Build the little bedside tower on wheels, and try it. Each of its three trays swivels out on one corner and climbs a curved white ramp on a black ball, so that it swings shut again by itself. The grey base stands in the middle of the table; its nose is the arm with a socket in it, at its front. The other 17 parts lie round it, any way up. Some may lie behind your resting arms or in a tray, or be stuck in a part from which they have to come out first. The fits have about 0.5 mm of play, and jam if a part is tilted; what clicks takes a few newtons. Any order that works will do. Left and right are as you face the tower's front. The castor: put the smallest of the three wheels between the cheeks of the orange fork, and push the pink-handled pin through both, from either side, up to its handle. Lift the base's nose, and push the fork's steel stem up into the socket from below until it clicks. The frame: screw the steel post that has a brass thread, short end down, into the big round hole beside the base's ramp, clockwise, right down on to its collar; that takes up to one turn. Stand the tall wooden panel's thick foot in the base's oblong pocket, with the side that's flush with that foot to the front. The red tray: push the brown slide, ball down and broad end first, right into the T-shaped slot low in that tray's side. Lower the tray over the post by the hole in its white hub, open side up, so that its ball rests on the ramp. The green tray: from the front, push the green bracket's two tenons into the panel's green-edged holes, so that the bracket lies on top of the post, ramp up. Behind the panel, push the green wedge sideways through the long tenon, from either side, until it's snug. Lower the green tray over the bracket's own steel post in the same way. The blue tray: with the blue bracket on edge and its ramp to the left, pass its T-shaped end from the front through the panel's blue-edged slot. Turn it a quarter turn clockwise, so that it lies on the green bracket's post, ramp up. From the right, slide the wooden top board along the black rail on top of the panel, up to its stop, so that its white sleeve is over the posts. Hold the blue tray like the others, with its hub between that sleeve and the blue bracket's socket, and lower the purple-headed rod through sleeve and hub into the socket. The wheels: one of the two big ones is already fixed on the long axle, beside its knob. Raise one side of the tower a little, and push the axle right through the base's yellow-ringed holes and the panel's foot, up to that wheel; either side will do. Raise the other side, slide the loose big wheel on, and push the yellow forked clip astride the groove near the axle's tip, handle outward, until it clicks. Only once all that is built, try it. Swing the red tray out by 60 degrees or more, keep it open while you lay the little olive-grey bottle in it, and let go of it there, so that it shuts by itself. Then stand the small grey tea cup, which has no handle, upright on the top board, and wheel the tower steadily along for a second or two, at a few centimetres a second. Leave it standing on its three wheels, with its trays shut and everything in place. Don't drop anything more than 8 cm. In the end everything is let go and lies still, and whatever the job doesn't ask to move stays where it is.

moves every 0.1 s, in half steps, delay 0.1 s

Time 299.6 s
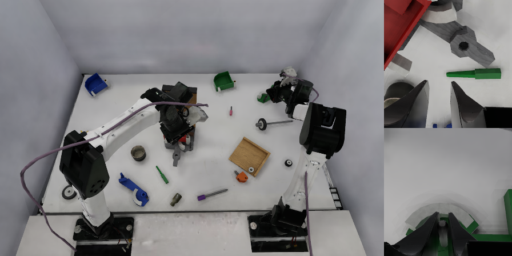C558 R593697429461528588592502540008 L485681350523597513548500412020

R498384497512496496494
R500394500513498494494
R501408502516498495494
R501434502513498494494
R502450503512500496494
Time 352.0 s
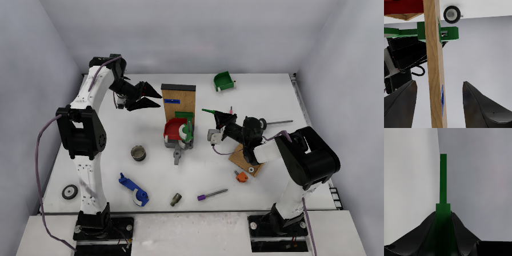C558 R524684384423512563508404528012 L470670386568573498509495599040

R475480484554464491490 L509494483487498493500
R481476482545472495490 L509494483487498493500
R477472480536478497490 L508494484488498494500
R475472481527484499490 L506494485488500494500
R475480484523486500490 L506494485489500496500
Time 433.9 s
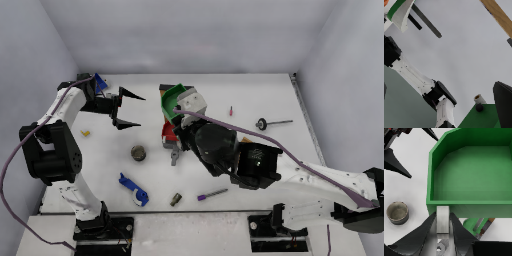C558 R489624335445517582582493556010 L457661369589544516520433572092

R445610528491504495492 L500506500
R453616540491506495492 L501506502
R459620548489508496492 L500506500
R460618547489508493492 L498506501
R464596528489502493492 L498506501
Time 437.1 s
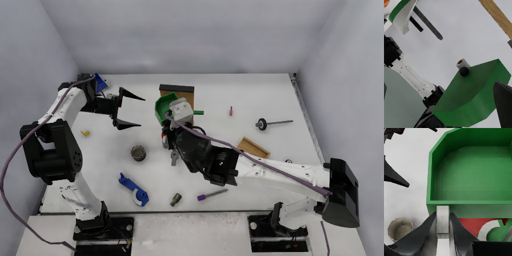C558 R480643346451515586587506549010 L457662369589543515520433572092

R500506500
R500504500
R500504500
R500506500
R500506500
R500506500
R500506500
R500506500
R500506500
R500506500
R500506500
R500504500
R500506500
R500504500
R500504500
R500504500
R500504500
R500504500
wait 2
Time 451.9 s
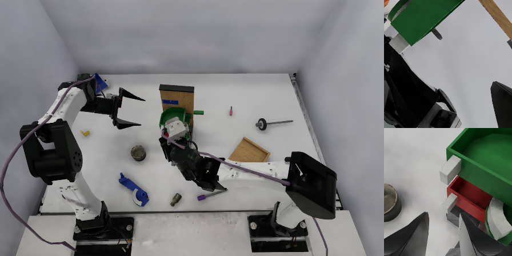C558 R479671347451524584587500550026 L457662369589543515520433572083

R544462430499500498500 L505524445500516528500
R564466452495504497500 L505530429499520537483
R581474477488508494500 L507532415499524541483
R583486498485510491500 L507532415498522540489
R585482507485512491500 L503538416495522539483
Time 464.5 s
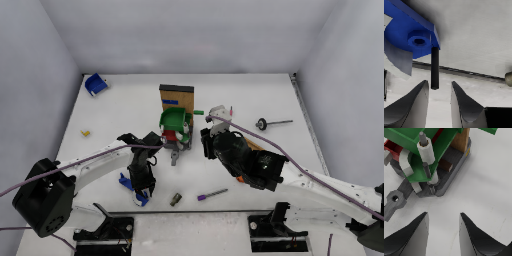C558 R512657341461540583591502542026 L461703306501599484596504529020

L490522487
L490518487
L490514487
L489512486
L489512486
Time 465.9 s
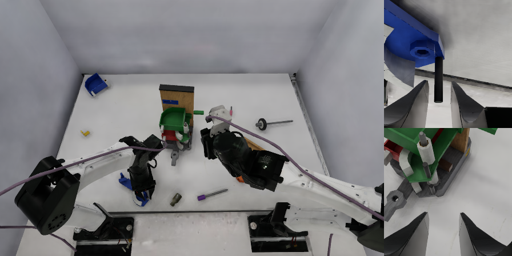C558 R512657341461540583591502542026 L460706305500598482596505529020

L499500498502500499494
L499500498502500499494
hold
hold
hold
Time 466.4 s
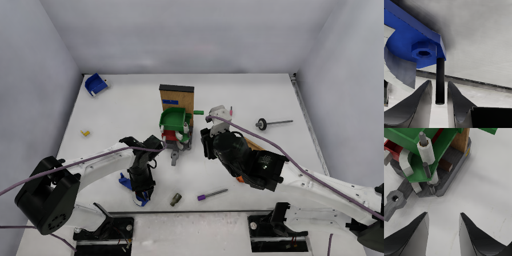C558 R512657341461540583591502542026 L460707304500598482596506529015

hold
L500498500502500499486
L500498500502500499486
L500498500500500500493
L500498500500500500494
L500498500500500500494
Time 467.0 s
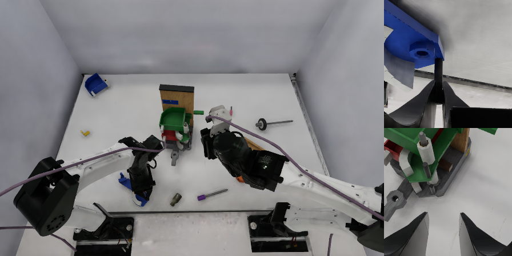C558 R512657341461540583591502542026 L460707305500599483596505529007

L500498500500500500494
L507472502499500496494
L514446502501500492494
L513430500501500492494
L511422501499500493494
L503426495
L497432487493500501494
L499450486493500501494
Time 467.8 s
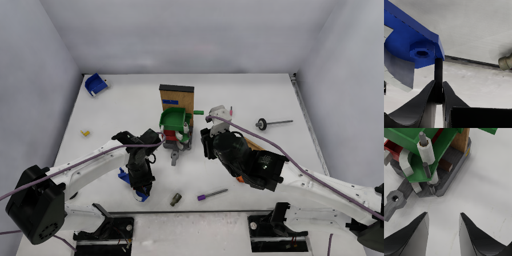C558 R512657341461540583591502542026 L461697306503599487596501529007

L499464486494500499494
L497482490493500501494
L497492492492500503494
L496498495494500505494
L496502495494500505494
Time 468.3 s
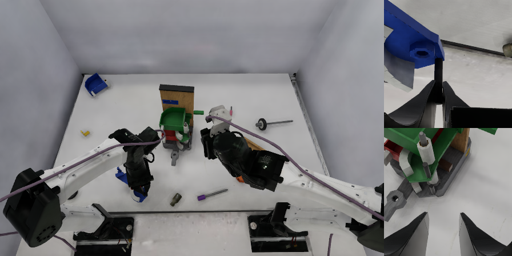C558 R512657341461540583591502542026 L460694305502599486596502529007

L495502497494500505494
L496502495494500505494
L496500495495500504494
L496500495495500504494
L496500495495500504494
L496500495495500504494
L496500495495500504494
L496500495495500504494
L496500495495500504494
L496500495495500504494
L498500497
hold
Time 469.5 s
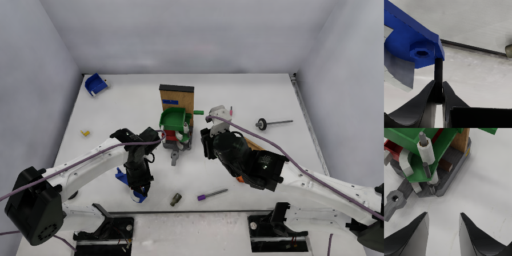C558 R512657341461540583591502542026 L460694305501599484596504529007

hold
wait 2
L493498511
L486498524
L470502546500504500494
L454502567
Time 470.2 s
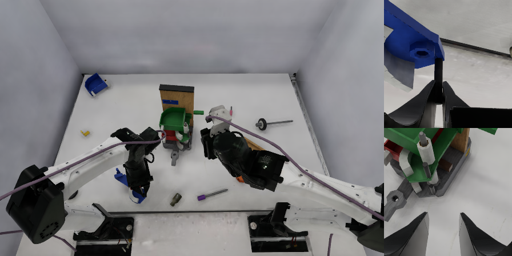C558 R512657341461540583591502542026 L459694305500598482595506529007

L463502557502508499494
L459500558504512499494
L457500562504514499494
L448502576504512499494
L439504584504512499494
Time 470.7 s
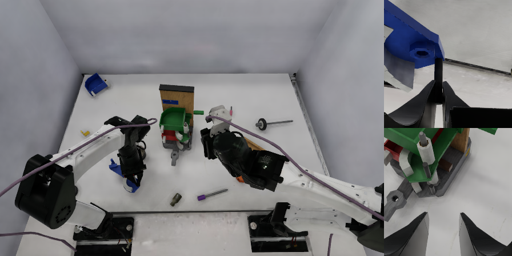C558 R512657341461540583591502542026 L451695316499598481595507530007

L439506581504514499494
L441504580506516498494
L440504583507516499494
L439504584507516499494
L439504584506514501494
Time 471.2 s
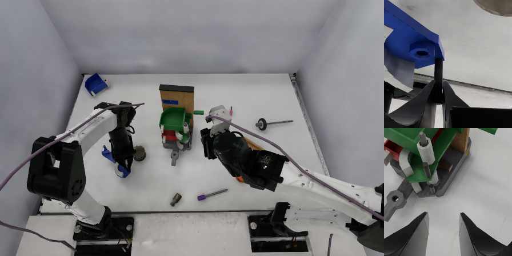C558 R512657341461540583591502542026 L441697330498598480596507527007

L439504584506514501494
L438504580504514502494
L441504570503512500494
L453500550503510500494
L463510534501510502494
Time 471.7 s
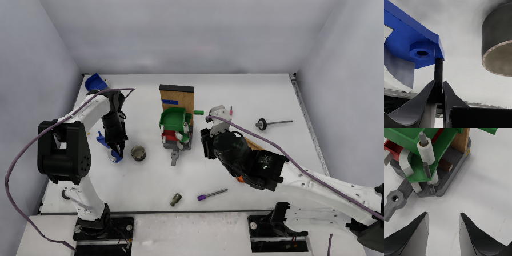C558 R512657341461540583591502542026 L431698346497598482597507524007

L471518525501508502494
L476522524501508502494
L477518523
L481518525507504499494
L486516524510502500494
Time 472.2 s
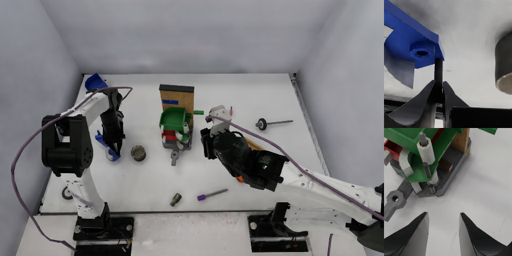C558 R512657341461540583591502542026 L428702348496598478598508520007

L487520523510502500494
L489524519509502498494
L488526514507502499494
L490526510
L489526506
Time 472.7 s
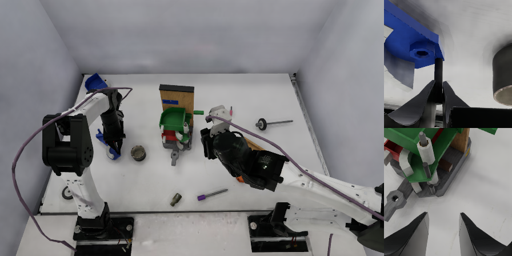C558 R512657341461540583591502542026 L427704350496598481598507520007

L489522506
L489518506
L489514506
L490512503
L490512503
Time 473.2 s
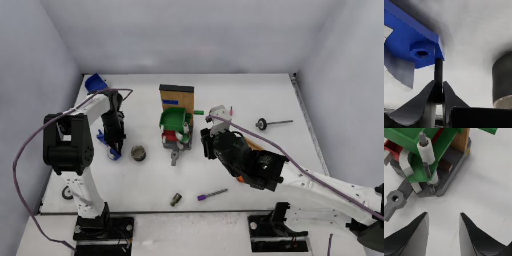C558 R512657341461540583591502542026 L428706350496598482598507520007

L490512503
L490510503
L490510503
L488510501
L490510503
L490510503
L490510503
L488510501
L496504501
L500498500500500500494
L503498500500500500514
L503496500500500500514
L503496500500500500513
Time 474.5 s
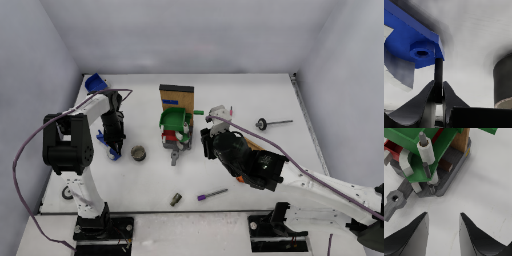C558 R512657341461540583591502542026 L427706350496598482598507520013

hold
hold
hold
hold
hold
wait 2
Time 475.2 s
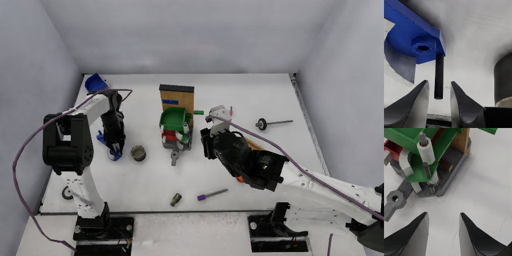C558 R512657341461540583591502542026 L427706350496598481598507520020

L500498503
L501498504
L501498504
L501498504
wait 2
L500466513504500499500
L500432523510500500500
L506414521516500500500
L513412507517502502500
L512442480527502505500
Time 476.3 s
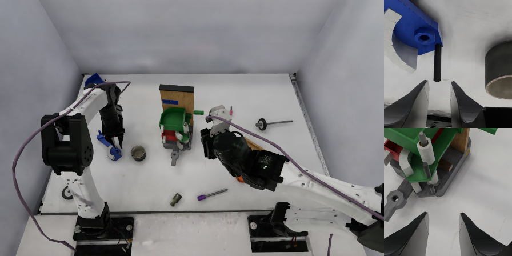C558 R512657341461540583591502542026 L427698354496599486598506521020

L509470470537504509500
L505490468549502510500
L501500482557502511500
L500504503564502510500
L497506512567502511500
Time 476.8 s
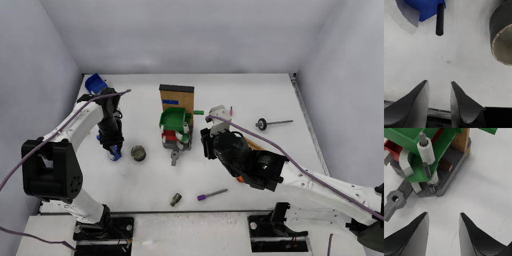C558 R512657341461540583591502542026 L429693345492600505598507519020

L496504514567502511500
L495502517567502511500
L495500517568502512500
L498498517568500512500
L498494517570500511500
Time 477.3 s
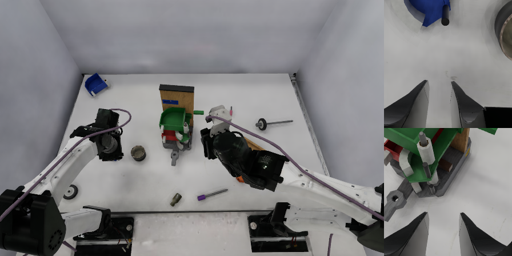C558 R512657341461540583591502542026 L429695339486592537598507518020

L498488517570500511500
L497490522569498510500
L497490528565498508500
L495496539549494504500
L493498546535494503500
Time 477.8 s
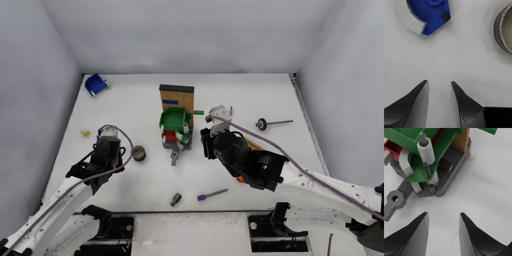C558 R512657341461540583591502542026 L429696336483574565598508517020

L494496551527494502500
L496502547521496501500
L495506539518498501500
L493506536517498502500
L492504535516498500500
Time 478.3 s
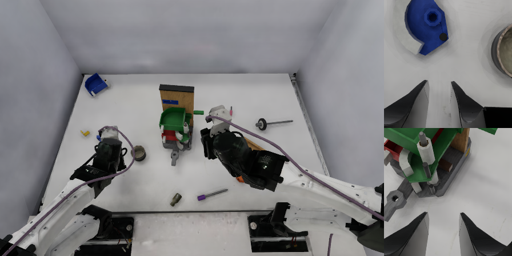C558 R512657341461540583591502542026 L429698340481568571598507519020

L494500531516500500500
L494498525514500502500
L496496521513502500500
L498496517511502501500
L498498517510502500500
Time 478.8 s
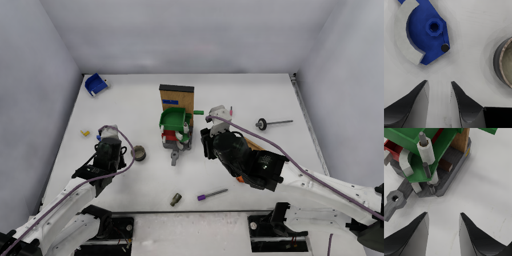C558 R512657341461540583591502542026 L428698342480567572598507520020

L500498516510502500500
L500498516510500500500
L500498516510500500500
L500498516510500500500
L500496516512500499500
L500496516512500499500
L498496514510500500500
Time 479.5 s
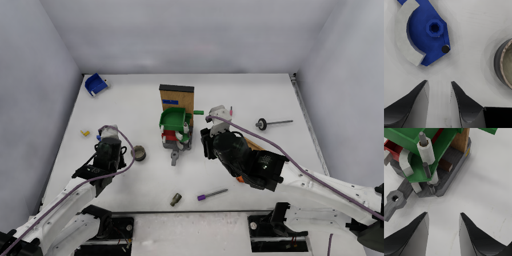C558 R512657341461540583591502542026 L428699343480566572598507520020

L498496514510500500500
L498496514510500500500
L498496514510500500500
L497496512508500501500
L497496512508500501500
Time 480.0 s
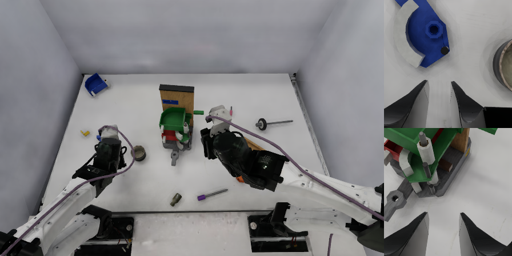C558 R512657341461540583591502542026 L428699343481566573598507520020

L499496511508500501500
L499496511508500501500
L499496511507500499500
L497496512507500499500
L497496512508500501500
L499496511508500501500
L498504517508502501500
L496508521508502501500
L496514524508502501500
L496512524508502501500
L500508526510504500500
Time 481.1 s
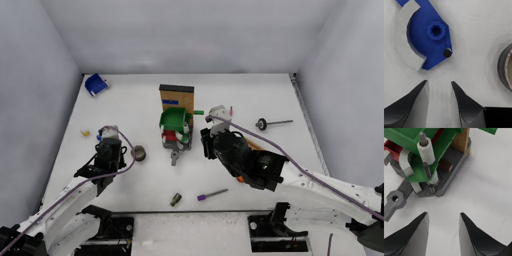C558 R512657341461540583591502542026 L427701344479566572598508520020

L501502524512504499500
L503500520512504499500
L504496518510504497500
L508492517509504495500
L510490515509502495500
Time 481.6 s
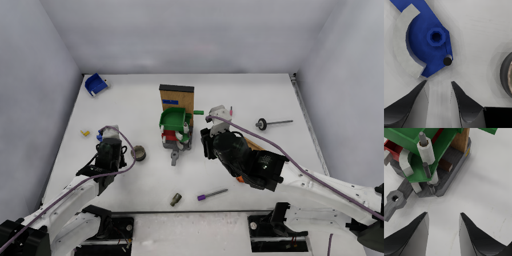C558 R512657341461540583591502542026 L427702345479565573598509520020

L510490515509502495500
L508490517508502497500
L508490517508502497500
L508490517508502497500
L508486517509502495500
L508484517509502495500
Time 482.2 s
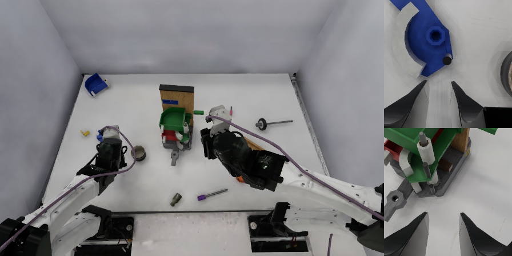C558 R512657341461540583591502542026 L427703345479566572598509520020

L508484517509502495500
L508484517509502495500
L508484517509502495500
L508484517509502495500
L508484517509502495500
L508486517510502497500
L507486515510502497500
L504488512508502497500
L502492506
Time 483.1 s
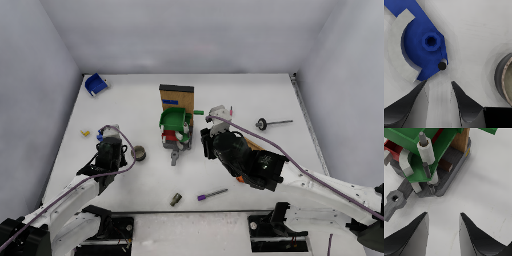C558 R512657341461540583591502542026 L428702346481565574598507519020

L501494504
L498496504
L498496504
L497496502
L497496502
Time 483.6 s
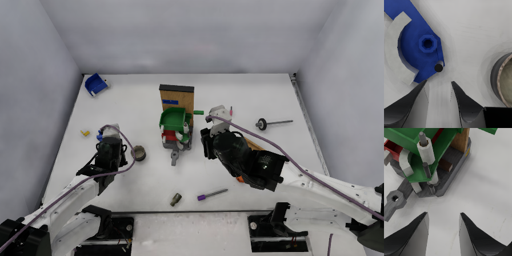C558 R512657341461540583591502542026 L428701347482564575598506519020

L497496502
L497496502
L497496502
L497496502
L497496502
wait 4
L499508508500500503500
L498514514
L496518518
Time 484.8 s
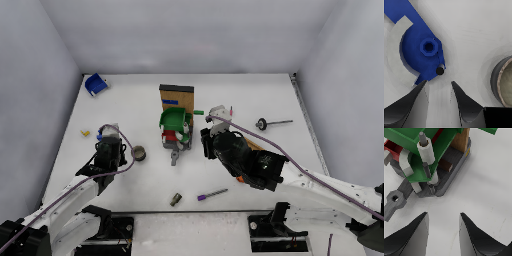C558 R512657341461540583591502542026 L428701348482563575598506519020

L494518515
L497516515
L498516514
L499518511
L497518510
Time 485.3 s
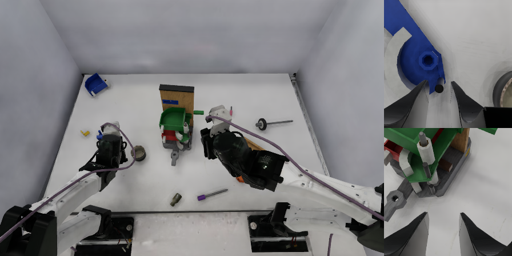C558 R512657341461540583591502542026 L427703351481563575598506519020

L499514506
L500512500
L500510497
L499510496
L499510496
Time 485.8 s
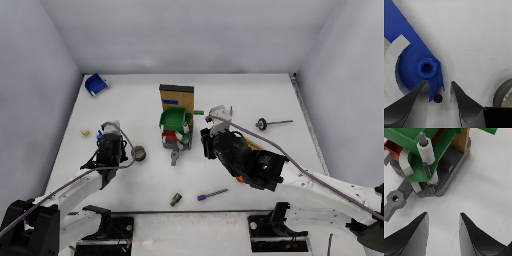C558 R512657341461540583591502542026 L427704352481562576598506519020

L499510496
L499510496
L499510496
L499510496
L499510496
L499510496
L499508496
L499506496
L499504496
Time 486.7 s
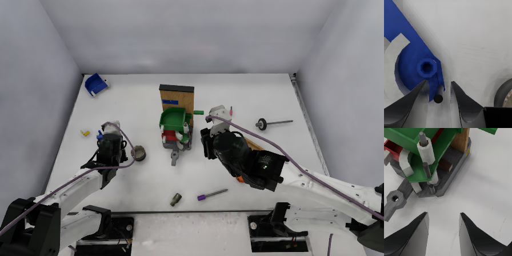C558 R512657341461540583591502542026 L427704352481563575598506519020

L499504496
L500504497
L499504496
L499504496
L499504496
L499504496
L499504496
L499504496
L501504494502498496500
L499504493505498493500
L499502493505498493500
L499498496505498493500
L501496502502498499494
L501502502498500501494
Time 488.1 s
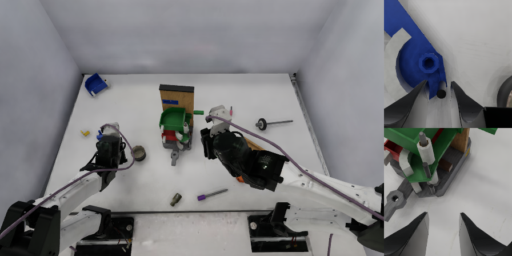C558 R512657341461540583591502542026 L426705351482563576598505519019

L502504499497500502482
L502504499498500501485
L501500502498500501493
L501500502500500500494
L501500502500500500494
L501500502500500500494
L503468508503498498494
L506438513506498495494
L506420513506498495494
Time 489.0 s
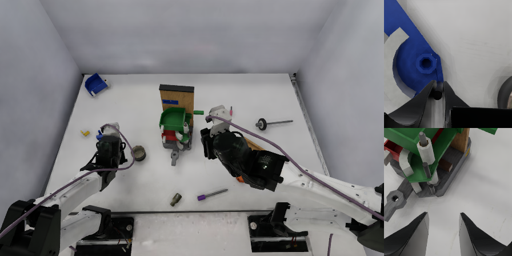C558 R512657341461540583591502542026 L426705351482563575598506519007

L506410513509498495494
L502422503
L499438493
L501460492494498499494
L501472494
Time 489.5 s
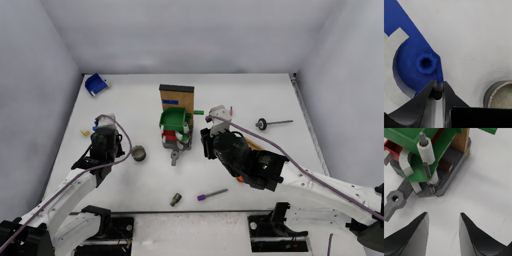C558 R512657341461540583591502542026 L427692353483560578598503519007

L501490494
L499498493496498501494
L501500494
L501506494497500502494
L501508494495500504494
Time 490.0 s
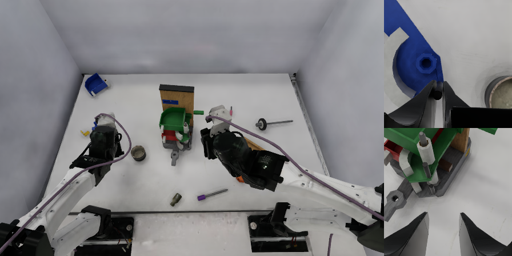C558 R512657341461540583591502542026 L427691353483562577598504519007

L501508494
L499506496
L499504496
L499502496
L501502494
L499502496
L499502496
L499502496
L501502494
L501502494
L499502496
L496502495
L498502494
R501496504512490499515 L512492503503498488494
R500492510523480497515 L527482512509498473494
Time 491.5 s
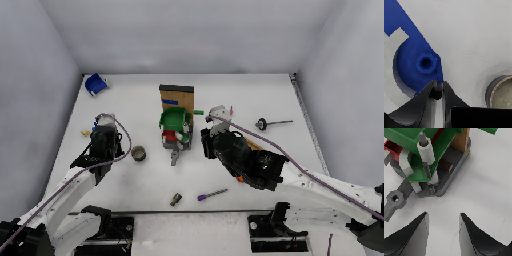C558 R512657341460540583591502542029 L427692352482563576598505519007

R498488514533470497526 L540470519515498458494
R494480515540462499516 L548456526520498448494
R485468517544458501526 L550440532524498443494
R481464515547454501516 L554428536527498441494
R477462513550452502525 L557418537527500438494
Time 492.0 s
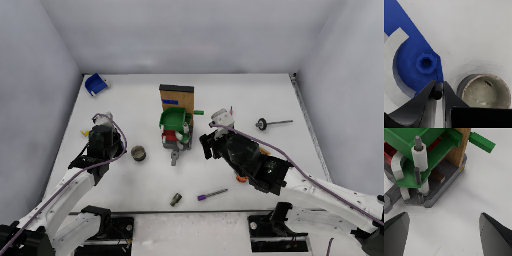C558 R514658344450529582584491554065 L432691353495563578597484520007

R477460510550452502516 L558406538529502436494
R478458507551450500518 L558396535530504435494
R477456506552450502509 L557388534532506437494
R477456503552450502505 L558384528532508437494
R476460499552448502500 L557380524529510436494
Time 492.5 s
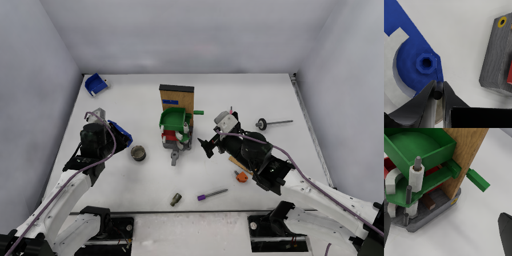C558 R514656349433512573570476568092 L440683357513554583586452518007

R475464497551448500500 L556374517529514436494
R476470496552448498500 L556368512526516436494
R478472492552448498500 L555364505526518436494
R479470489553448499500 L553362499524522437494
R480472488553448499500 L551360488523524439494
